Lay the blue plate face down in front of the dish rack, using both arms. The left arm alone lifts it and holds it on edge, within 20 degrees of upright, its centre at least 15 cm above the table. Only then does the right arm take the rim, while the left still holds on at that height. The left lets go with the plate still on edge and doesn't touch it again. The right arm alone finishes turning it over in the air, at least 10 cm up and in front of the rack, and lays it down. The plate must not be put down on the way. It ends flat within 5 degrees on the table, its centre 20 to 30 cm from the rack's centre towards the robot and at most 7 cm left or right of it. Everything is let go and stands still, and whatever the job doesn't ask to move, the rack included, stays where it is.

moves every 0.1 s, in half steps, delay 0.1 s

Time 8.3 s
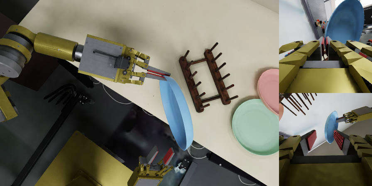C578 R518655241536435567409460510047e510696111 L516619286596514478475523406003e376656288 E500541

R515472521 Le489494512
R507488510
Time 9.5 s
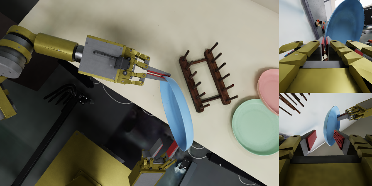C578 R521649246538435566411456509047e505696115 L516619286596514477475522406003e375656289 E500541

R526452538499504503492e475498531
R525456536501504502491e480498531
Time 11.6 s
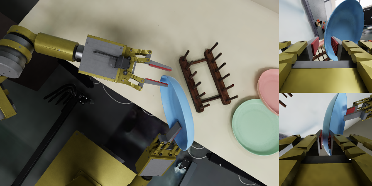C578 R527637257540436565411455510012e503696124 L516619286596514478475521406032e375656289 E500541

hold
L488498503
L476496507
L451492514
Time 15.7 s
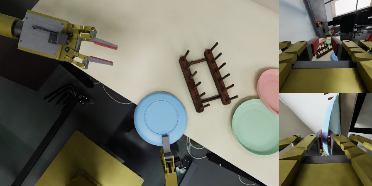C578 R520671250486447583491585553012e525692105 L483613298596514477475522406032e351657297 E500541

hold
hold
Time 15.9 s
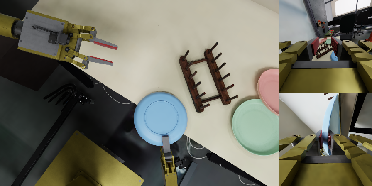C578 R520671250486447583491585553012e525692105 L483613298596514477475522406032e351657297 E500541

R500500500500500500517
R500500500500500500517
R500500500500500500515
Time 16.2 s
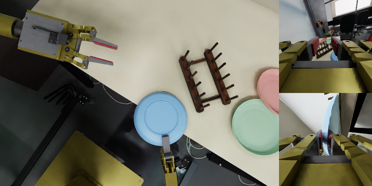C578 R520671250486447583491584553018e525692105 L483613298596514477475522406032e351657297 E500541

hold
hold
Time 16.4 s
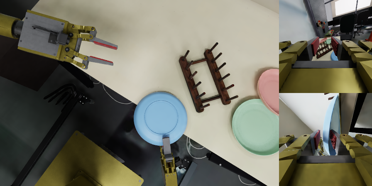C578 R520671250486446583491584553026e525692105 L483613298596514477475522406032e351657297 E500541

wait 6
R502508489
R505514475
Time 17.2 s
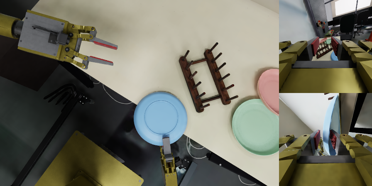C578 R520671250486446583491584553026e525692105 L483613298596514477475522406032e351657297 E500541

R505528458
R509538446
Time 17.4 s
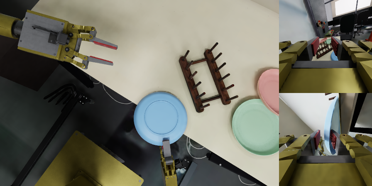C578 R520673246486446583491584553026e526692103 L483613298596514477475522406032e351657297 E500541

R512544436
R512548429
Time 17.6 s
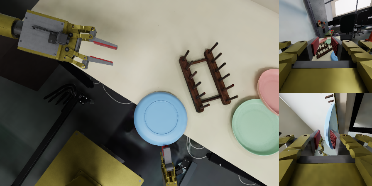C578 R521676242486446583491584554026e526691100 L482613298596514477475522406032e351657297 E500541

R507538447
R503526466
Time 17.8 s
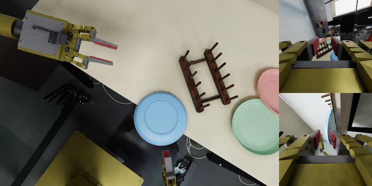C578 R522682233486446583491584553026e526690095 L483613298596514477475522406032e351657297 E500541

R503512483
R501504497
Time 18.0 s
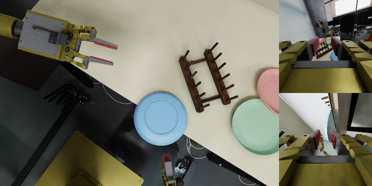C578 R523684230486446583491584553026e526690093 L483613298596514477475522406032e351657297 E500541

hold
hold
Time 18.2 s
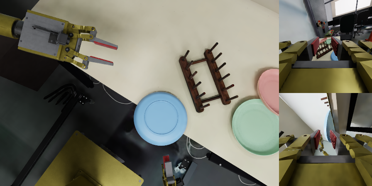C578 R523685230486446583491584553026e526690093 L483613298596514477475522406032e351657297 E500541

hold
hold
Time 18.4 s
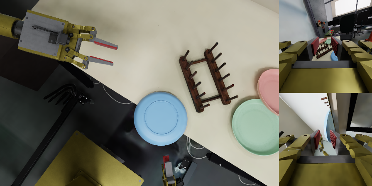C578 R523685230486446583491584553026e526690093 L483613298596514477475522406032e351657297 E500541

hold
hold
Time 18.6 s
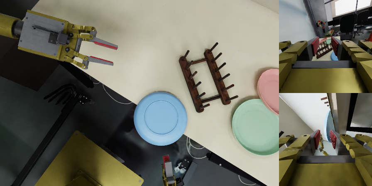C578 R523685230486446583491584553026e526690093 L483613298596514477475522406032e351657297 E500541

hold
hold
